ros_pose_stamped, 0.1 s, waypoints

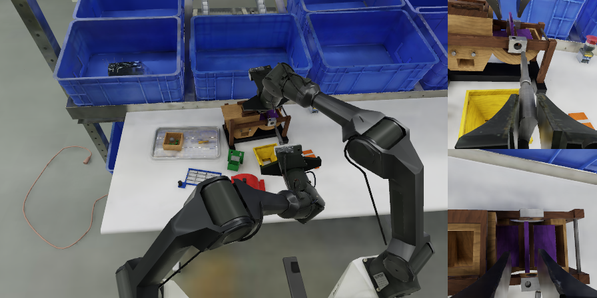R 483 -77 151, 50 -8 -86, 11 -98 15, 22. L 327 -103 119, 95 -7 -31, -3 -99 14, 15. Camera -137 126 733, 62 -7 -78, -11 -99 0
right_pose: {position: {x: 0.4828, y: -0.0773, z: 0.1506}, orientation: {x: 0.963, y: 0.072, z: 0.253, w: 0.058}}
right_gripper: {position: 0.0224}
left_pose: {position: {x: 0.3274, y: -0.1025, z: 0.1189}, orientation: {x: 0.807, y: 0.031, z: 0.585, w: 0.066}}
left_gripper: {position: 0.0148}

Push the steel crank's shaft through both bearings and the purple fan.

right_pose: {position: {x: 0.4844, y: -0.0770, z: 0.1497}, orientation: {x: 0.963, y: 0.071, z: 0.253, w: 0.060}}
right_gripper: {position: 0.0221}
left_pose: {position: {x: 0.3269, y: -0.1008, z: 0.1182}, orientation: {x: 0.804, y: 0.039, z: 0.590, w: 0.069}}
left_gripper: {position: 0.0000}
